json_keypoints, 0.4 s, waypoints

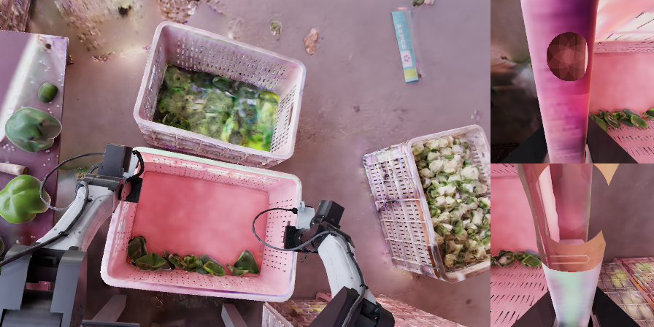R 287 -302 -51, -7 3 -100, -1 -100 -3, 15. L 372 197 -48, 13 1 -99, 0 -100 -1, 15. Camera 302 32 850, 21 -17 -96, 13 -97 20
{"right": {"points": [295.7, -305.7, 68.6, 287.6, -284.6, -50.6, 287.3, -319.7, -51.6]}, "left": {"points": [356.2, 195.9, 71.0, 371.8, 179.5, -48.1, 371.8, 215.0, -47.7]}}

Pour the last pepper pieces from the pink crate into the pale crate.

{"right": {"points": [289.6, -315.9, 191.5, 285.0, -302.8, 71.9, 284.5, -322.8, 71.4]}, "left": {"points": [361.5, 185.1, 193.7, 381.5, 173.4, 75.5, 382.0, 193.4, 75.3]}}
